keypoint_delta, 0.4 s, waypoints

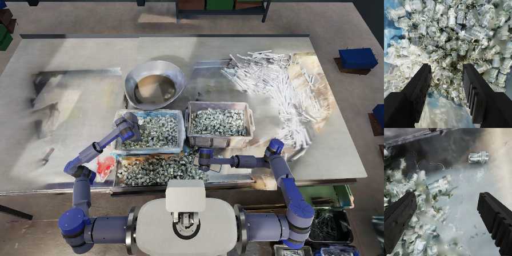R 114 1250 536, 17 85 49, 95 0 -33, 51. L -297 1153 681, 8 92 37, 24 34 -91, 26. Camera 1334, 1 85 52, 100 -1 0

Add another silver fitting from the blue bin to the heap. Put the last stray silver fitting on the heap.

R560535532506495511511495501 L523534585475507480499507492
